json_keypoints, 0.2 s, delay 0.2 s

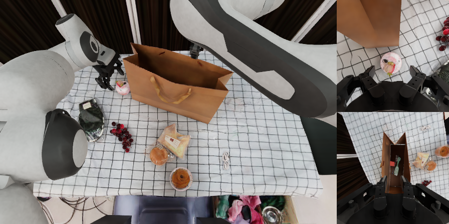R 614 -74 399, 6 -2 -100, -96 27 -7, 34. L 679 245 75, -14 -32 -94, -92 38 1, 85. Camera 234 11 840, 37 -1 -93, 3 -100 3
{"right": {"points": [606.1, -70.6, 519.2, 639.4, -80.9, 401.3, 587.7, -66.2, 397.7]}, "left": {"points": [695.9, 283.4, 188.0, 631.0, 265.4, 75.7, 727.9, 225.3, 75.1]}}

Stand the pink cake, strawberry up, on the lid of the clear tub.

{"right": {"points": [606.0, -70.3, 519.2, 639.3, -80.7, 401.3, 587.7, -66.0, 397.7]}, "left": {"points": [699.1, 278.1, 171.2, 634.3, 260.2, 58.9, 731.1, 219.9, 58.3]}}
